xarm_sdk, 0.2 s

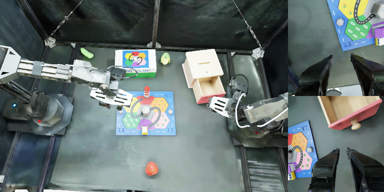R 40 -267 131, 47 21 -86, -16 -93 -32, 12. L 0 148 156, -1 0 -100, -19 -98 0, 31. Camera -271 19 890, 41 1 -91, 5 -100 1
right.set_servo_cartesian([40.5, -266.7, 130.8, -159.6, -23.9, -18.3])
right.set_gripper_position(175)
left.set_servo_cartesian([-0.4, 148.0, 156.3, 179.7, 0.3, -11.0])
left.set_gripper_position(445)

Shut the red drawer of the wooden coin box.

right.set_servo_cartesian([45.6, -274.2, 116.6, -162.3, -30.1, -16.5])
right.set_gripper_position(157)
left.set_servo_cartesian([-0.7, 148.0, 156.3, 179.7, 0.2, -11.1])
left.set_gripper_position(463)
